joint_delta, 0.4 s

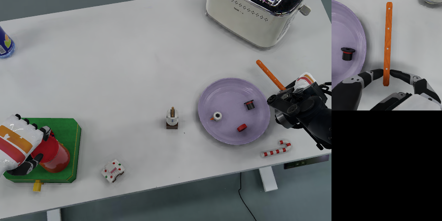R joints 94 -22 -63 67 31 -32 -21, 502 -385 51, 35 25 -91, 45 -89 -7, 9, tips -8 116 202, -9 149 204, -16 119 145, -37 124 145, -55 128 144. L joints -78 71 11 -104 100 9 -3, 410 243 185, 15 -14 -98, 80 -56 21, 34, tips -16 117 185, -11 179 186, 1 134 131, 21 141 129, 39 150 128. Camera 148 9 948, 37 -7 -93, -18 -98 0

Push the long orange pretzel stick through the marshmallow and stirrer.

R565484471614452500576491t500500500i500500500m500500500 L520385447512400462583508t500500500i500500500
